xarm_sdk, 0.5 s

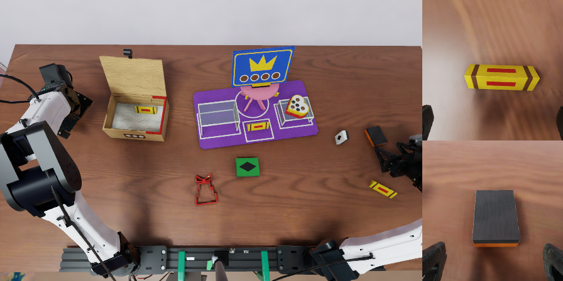R 324 -539 43, 84 19 -50, 22 -97 0, 74. L 416 483 60, 19 45 -87, 91 -41 -2, 93. Camera 67 36 793, 35 -1 -94, 0 -100 1
right.set_servo_cartesian([324.1, -539.3, 42.6, -179.7, -59.8, 12.6])
right.set_gripper_position(658)
left.set_servo_cartesian([416.4, 482.9, 59.7, -178.8, -29.1, 65.2])
left.set_gripper_position(835)

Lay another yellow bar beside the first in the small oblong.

right.set_servo_cartesian([324.1, -539.3, 42.6, -179.8, -59.7, 12.7])
right.set_gripper_position(660)
left.set_servo_cartesian([427.6, 492.1, 51.3, -179.8, -29.9, 64.2])
left.set_gripper_position(843)
